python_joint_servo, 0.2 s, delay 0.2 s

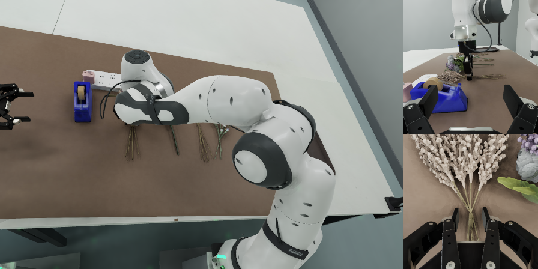R joints 28 27 12 -104 -8 131 43, 501 0 11, 0 0 -100, 1 -100 0, 42. L joints -18 20 37 -136 -82 72 159, 455 304 126, 11 -99 1, -99 -11 -8, 88. Camera -36 -5 851, 49 -27 -82, -8 -96 27
right.servo_j([0.485, 0.477, 0.204, -1.818, -0.134, 2.293, 0.752])
right.gripper.move(0.042)
left.servo_j([-0.318, 0.356, 0.643, -2.373, -1.438, 1.255, 2.780])
left.gripper.move(0.088)

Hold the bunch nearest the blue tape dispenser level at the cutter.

right.servo_j([0.483, 0.476, 0.206, -1.819, -0.127, 2.286, 0.746])
right.gripper.move(0.000)
